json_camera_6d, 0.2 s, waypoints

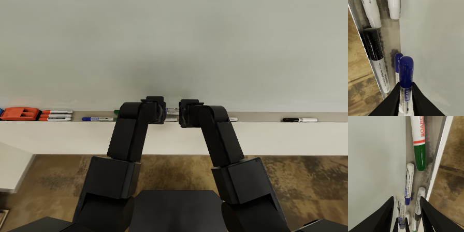R 41 -14 639, -18 -6 98, 0 100 6, 39. L -54 -27 652, 18 -7 98, 1 -100 -7, 17. Base. Camera 622, 0 -50 -87
{"right": {"position": [0.041, -0.014, 0.639], "rotation": [0.984, -0.007, 0.180, -0.004, 0.998, 0.061], "gripper": 0.039}, "left": {"position": [-0.054, -0.027, 0.652], "rotation": [-0.984, -0.024, 0.178, 0.011, -0.997, -0.075], "gripper": 0.017}, "base": [0.000, 0.000, 0.000]}

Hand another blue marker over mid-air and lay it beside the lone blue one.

{"right": {"position": [0.041, -0.014, 0.639], "rotation": [0.982, -0.004, 0.188, -0.008, 0.998, 0.063], "gripper": 0.038}, "left": {"position": [-0.043, -0.026, 0.650], "rotation": [-0.988, -0.021, 0.154, 0.011, -0.998, -0.065], "gripper": 0.009}, "base": [0.000, 0.000, -0.001]}
